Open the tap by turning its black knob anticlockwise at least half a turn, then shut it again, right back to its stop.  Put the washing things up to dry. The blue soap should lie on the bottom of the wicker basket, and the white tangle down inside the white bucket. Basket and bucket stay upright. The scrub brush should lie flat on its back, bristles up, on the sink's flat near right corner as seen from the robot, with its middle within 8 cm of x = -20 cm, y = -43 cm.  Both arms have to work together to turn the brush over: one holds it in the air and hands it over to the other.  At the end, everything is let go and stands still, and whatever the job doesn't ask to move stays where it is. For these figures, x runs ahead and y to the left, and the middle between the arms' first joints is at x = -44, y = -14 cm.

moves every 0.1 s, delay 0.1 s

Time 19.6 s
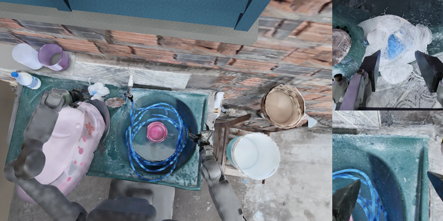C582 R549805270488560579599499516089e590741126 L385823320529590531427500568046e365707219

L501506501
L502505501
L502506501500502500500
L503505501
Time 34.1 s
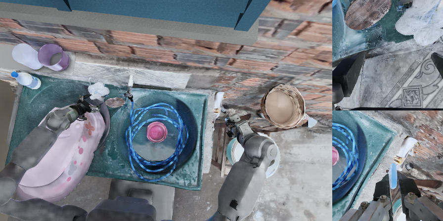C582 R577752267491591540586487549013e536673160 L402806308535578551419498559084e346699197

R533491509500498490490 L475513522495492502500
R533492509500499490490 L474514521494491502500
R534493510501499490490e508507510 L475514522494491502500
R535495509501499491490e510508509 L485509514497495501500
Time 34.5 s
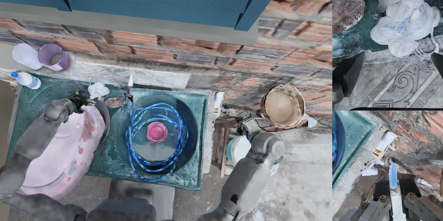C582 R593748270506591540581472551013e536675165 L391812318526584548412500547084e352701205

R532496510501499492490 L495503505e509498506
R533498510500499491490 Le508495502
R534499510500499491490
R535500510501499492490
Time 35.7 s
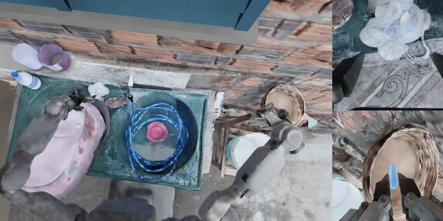C582 R633748280533584543565447555013e547688180 L389813320524585547411500545084e355701208

R518506505500500497490
R520504507500499496490
R521506506500499496490
R512504504
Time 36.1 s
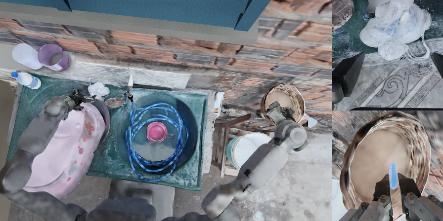C582 R643750282538582543561443555013e551693184 L389813320524585547411500545084e356701209

R509503504500500498490
R509503505500500497490
R509504504
R508503503500499498490
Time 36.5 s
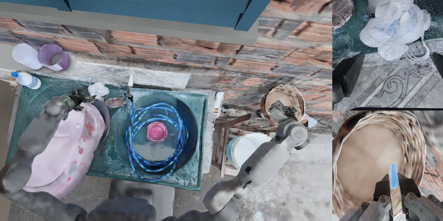C582 R648751284541580543559440555013e553697186 L389813320524585547411500545084e356701209

R507503503
R506503503
R506503503500500499490
R506503503
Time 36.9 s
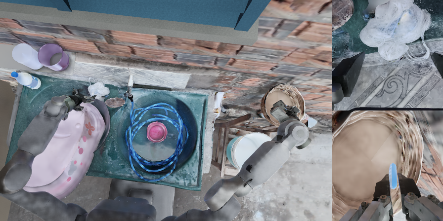C582 R651752284543579543557439555013e554699187 L389813320524585547411500545084e356700209

R503502502
hold
R498501501
R498501501
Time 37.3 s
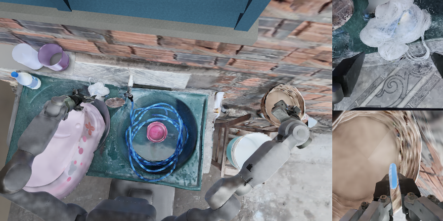C582 R652752285543579543557439555013e555701188 L389813320524585547411500545084e357701209

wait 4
R502509503 L504508508500501500500
R505518506499500499490 L508515516
R508525507 L510521519500502501500
R508524507 L509520519
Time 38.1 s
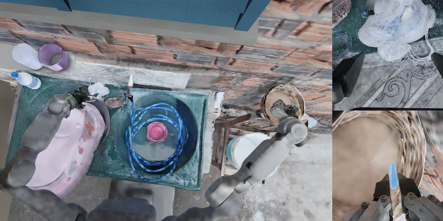C582 R653755286543579543556439556013e556702189 L391816323524585547411500546084e358703212

R505514504 L505513512
R504512503 L504511510500501500500
R505511505 L505511512
R505514503 L505513511
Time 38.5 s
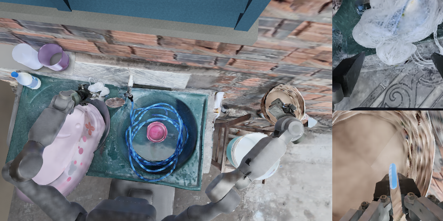C582 R655763288544579543556439556013e557707192 L394822329525585547412500548084e362708218

R504510502 L503508508500501500500
R503507502 L503506506
R504507503 L502506506
R504507502 L503507505
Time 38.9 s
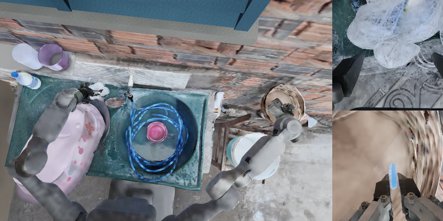C582 R656767289543579543556439556013e558710193 L396825332525585547413499548084e365711221

R503505501 L502505504
R503504502 L502505504
R503505502 L503506504
R503506501 L503506503
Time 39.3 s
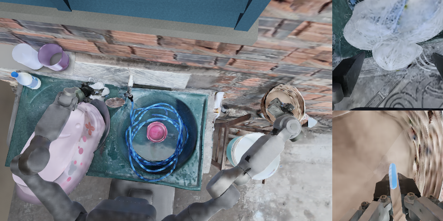C582 R657769290544579543556439556013e559712194 L396827334525585547413499549084e366713223

R502504501 L502504503
R502502501500500499521 L501502502500500500460
R502500500501500499521 L500502501499500500460
R501500500500500500518 L500502500499500500460
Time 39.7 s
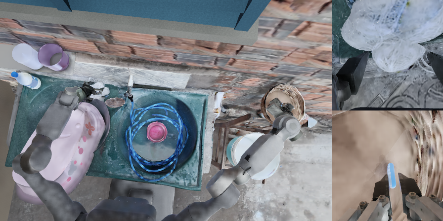C582 R657771291544579543556439556020e559713194 L397828335525585547413499549065e367714224

R500499499500500500507 L500501500500500500460
R501498500 L500502499500500500460
L500502499500500500460
L500501499500500500460
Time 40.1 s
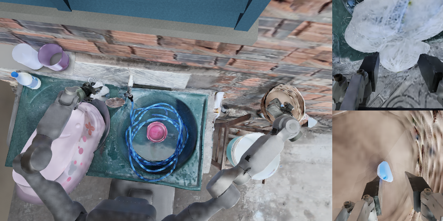C582 R657771291544579543556439556033e559713194 L397828335526585546413500549046e367714224

hold
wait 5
R496494495 L499486496
R491487491 L499471491
R488481489 L499461491
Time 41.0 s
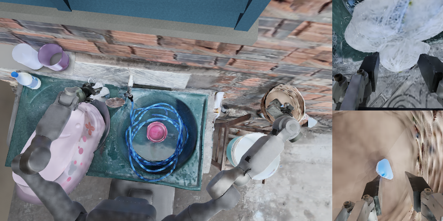C582 R657769289544579543556439556033e558710193 L397825333526585546413500549046e366712223

R492487493 L500475494
R489475489 L504475483
R483460484 L508467470
R477456485502498500500 L512468471501501499490e498468472
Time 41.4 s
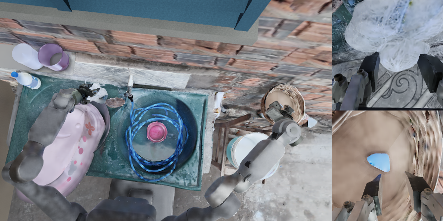C582 R652761285544579542556439556033e555700188 L397813328525585546413499549045e364704216

R475467486503496500500 L513482473e501476478
R480483487501497501500 L507495477500502500490
R476492487502496501500 L511492477
R470498486504494500500 L511491472501501499490
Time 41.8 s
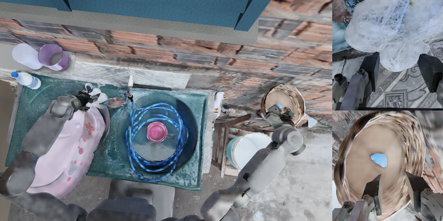C582 R643749280542578547553437557033e548688178 L401806318527584547414499550045e362695207

R465503483504493501500 L516490469
R464506483504493501500 L515492468500502499490
R465507483504493500500 L517491468
R464507483504492501500 L516491469501502499490
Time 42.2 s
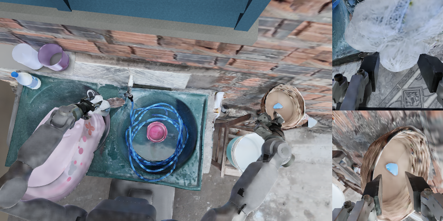C582 R630750275538574556547433557033e542678166 L406803306528584547414500552045e359690199

R464507483504492501500 L520492470
R466508484504492500500 L521493471501501499490e504487482
R465509485504491500500 L526493474501502499490e507487485
R465510485505491501500 L526494476501502500490
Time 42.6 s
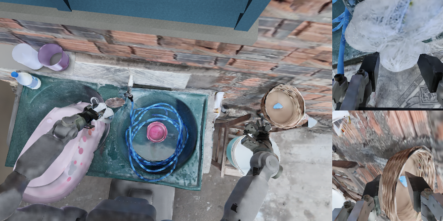C582 R616752270531570565539429558033e538672153 L413800294530582548415500553045e358685191

R466511485505491501540e501496469 L529495479501502499490
R466513485505491501540 L531495480501503499490
R465514487506490501540 L532496483
R466516487506490501527 L533496486501502500490
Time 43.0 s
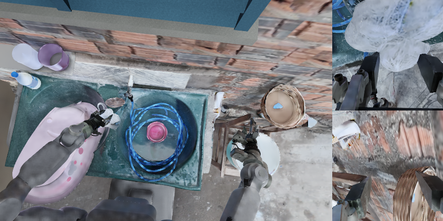C582 R602756266522564574530424557067e537671142 L424798285532581548417501555045e361682188

R467518487506490501515 L535497490502502500490
R468518487506489501507 L535498491501502499490
R468519488506489501500 L535500492500503499490
R468519489506489502500 L535501494
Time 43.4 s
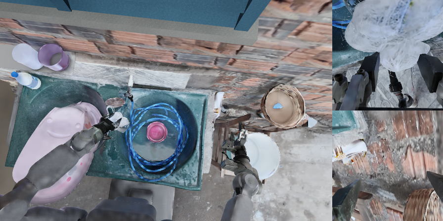C582 R589762262510557582519418554087e539672135 L438797281534580549418500557045e367680189

R467520489506489502500 L535501494501502500490
R469519489506489501500 L536500494
R468519489506489501500e525516483 L535501493501502499490
R469518489506489501500e528518483 L536500494
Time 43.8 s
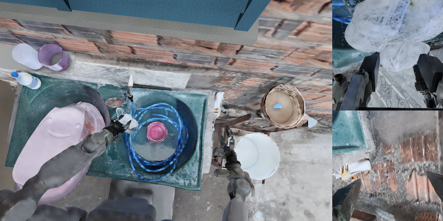C582 R576769258496549587510413549087e545675129 L451797278536579549419500559045e375679193

R468517490507489502500 L535501494501502500490
R468517490507489502500 L536499495e508507516
R468518490506489502500 L535499495501502499490e503510518
R469518490506489501500 L537500494
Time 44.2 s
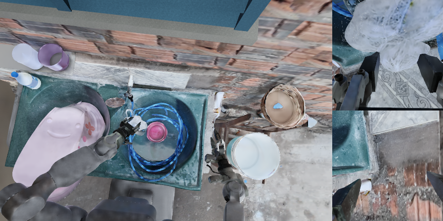C582 R562775255480540589501409541087e556683124 L465797275537579550420499561045e381680197

R470517490506489501500 L536500495501502499490
R470517490506490501500 L536499495e511510518
R470517490507490501500 L536500495501501499490e507513521
R468518490507489502500e526528501 L538500494
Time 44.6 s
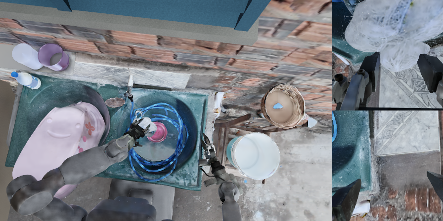C582 R549782251466532588494406532087e565691124 L479797273539577550422499562045e386682203

R469518491506489501500 L523500496
R470517491506489501500 L508498500e491511512
R470517491506489501500 Le483514513
R471518491506490501500 L502501499
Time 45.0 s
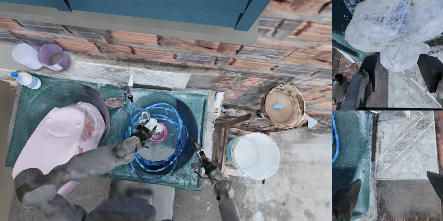C582 R536789247451524584489403521087e574702125 L486797271539577550422499562045e387686208

R471517492506490501500 L502501499
R470517493506490501500 Le490509507
R469515496506490501500 Le487512509
R467514498505491501500
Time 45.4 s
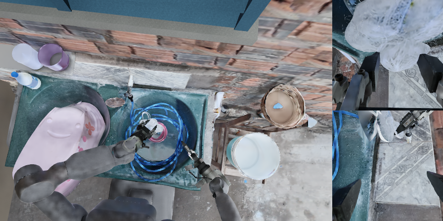C582 R523796244438517577485402510087e582714127 L486797271540577550422500563045e385689210

R467513501505492501500
R466512503505492501500
R470510505504494501500 Le488512509
R475507506503495501500 Le487513509
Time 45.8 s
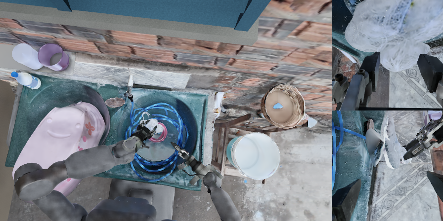C582 R509801244429513569484401502087e588730129 L486797271540577550422500563045e383690212

R479505505503496501500
R489502504
R491502503501499500500
R490503504 Le491510506
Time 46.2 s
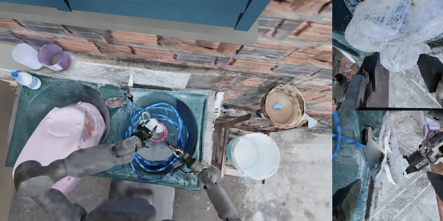C582 R502803246426510566485401498087e590742130 L486798271540577550422500563045e381693214

R489501504501499501500 Le490511507
R491500503502498501500
R493501503
R494501504
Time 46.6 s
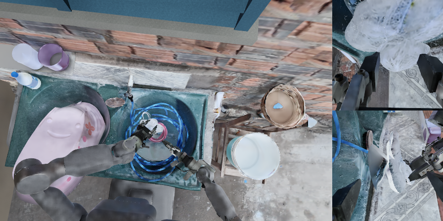C582 R498805246424510564484401497087e591748130 L486798271540577550422500563045e379695215

R493501503501499500500
R493500502 Le493508505
R496500503 Le493509505
R499499502
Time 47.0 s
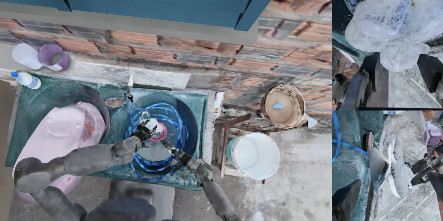C582 R496805247423510564484401496087e591752130 L486797271540577550422500563045e378696216

hold
hold
hold
hold
hold
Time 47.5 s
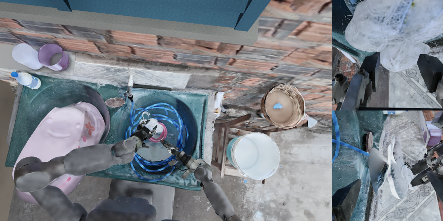C582 R495805247423509564484401496087e591754130 L486797271540577550422500563045e378697217

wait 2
R490501509
R480502517501499501500
R483498512
R487497512
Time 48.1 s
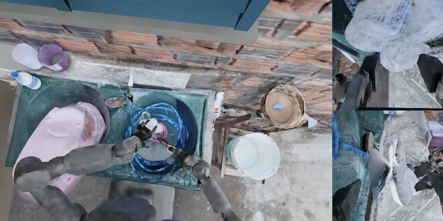C582 R491806251423509563485401495087e590762131 L486797271540577550422500563045e378697217

R486500512
R485499511
R489499508
R491500507
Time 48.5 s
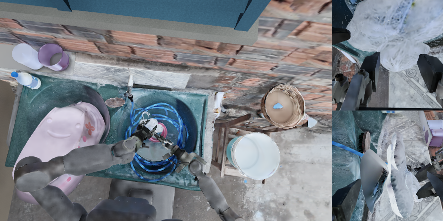C582 R487806256423508563485401495087e589772133 L486797271540577550422500563044e378697217

R492501505
R492501504
R494501502
R495501503
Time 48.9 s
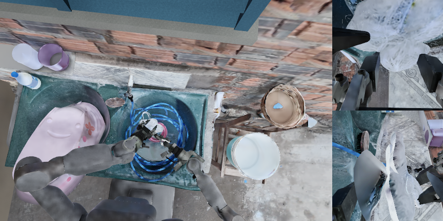C582 R484806258423508563485401494087e588777135 L486797271540577550422500563044e378697217

R494502504
R496501502
R497501500
R497502501
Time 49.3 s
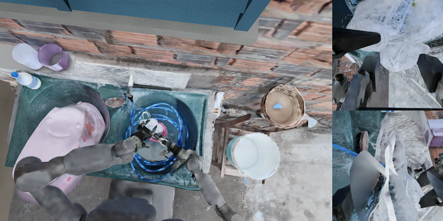C582 R483806260423508563485401494087e587779136 L486797271540577550422500563044e378697217

R497502500500500500460
R498502499500500500460
R498502499499499500460
R498501498499499500460
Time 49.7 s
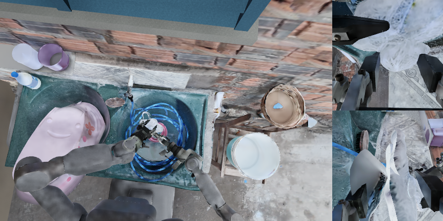C582 R482807260423508564485401495055e587780136 L486797271540577550422500563044e378697217

R498497499500500501460
R498497499501500501460
R498498498500499500460
R498498498500499500460
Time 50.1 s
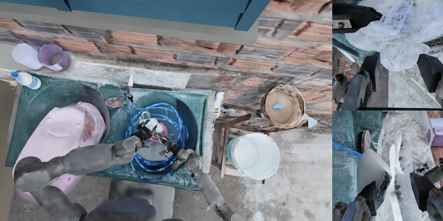C582 R482807261424509564485401495042e587780136 L486797272540577550422500562044e378697217

R498498499
R498498499
R498498499
R498498499
R498498499
R498499499
R498499499
R499499499
R499499499 L501501499500501500527
R499499499 L501501499500501500527
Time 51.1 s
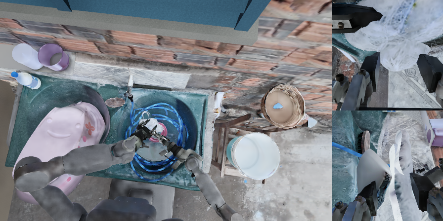C582 R482807260423509563485401495042e587780136 L486797272540577550422500562045e377697217

R499499499 L501501498500501500524
R503503502 L500501499500500500509
R503504503
R503504502
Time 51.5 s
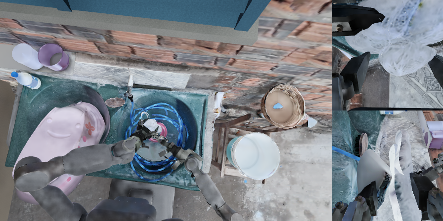C582 R481806260422508563485401494042e587780136 L486797271540577550422500563070e377697217

R502502501
hold
L493489492
L486477485500501501500
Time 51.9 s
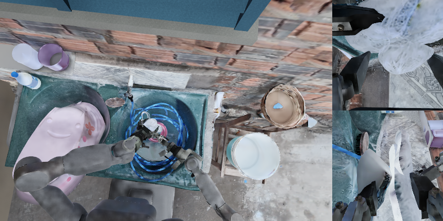C582 R482806260423508563485401495042e587780136 L486797271540577550422500563070e377697216

L484469483
L491480490
R514498497497503500490 L484487496499504502518
R528496494495506501490 L472489498497506505518
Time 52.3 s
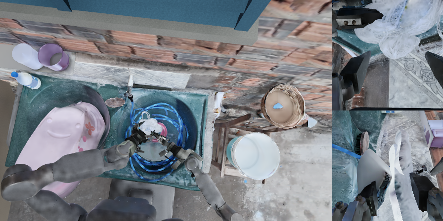C582 R483806260423509564485401496042e587778136 L480789265540578548424499565073e369694210

R533494492494507500490 L466491507497507505513
R533496491493507500490 L468498512497508506500
R532496490494506500490 L467503515497507506500e489498489
R532498490493507500490 L469505514496508506500e495494489
